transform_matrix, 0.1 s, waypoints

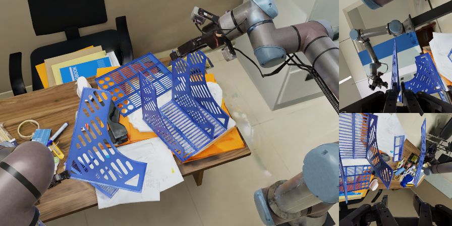R 469 5 449, 26 75 -61, -51 65 57, 55. L 314 436 205, 3 -99 17, 36 -14 -92, 10. Camera -295 308 1291, 55 -20 -81, -34 -94 0
right matrix: -0.819 -0.511 0.262 0.469 -0.164 0.646 0.746 0.005 -0.550 0.568 -0.612 0.449; gripper: 0.055
left matrix: -0.932 0.362 0.033 0.314 -0.091 -0.142 -0.986 0.436 -0.352 -0.921 0.165 0.205; gripper: 0.010

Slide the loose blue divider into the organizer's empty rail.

right matrix: -0.830 -0.545 0.119 0.433 -0.214 0.506 0.835 0.113 -0.516 0.668 -0.537 0.449; gripper: 0.047
left matrix: -0.842 0.498 -0.206 0.324 0.055 -0.302 -0.952 0.433 -0.536 -0.813 0.228 0.235; gripper: 0.000
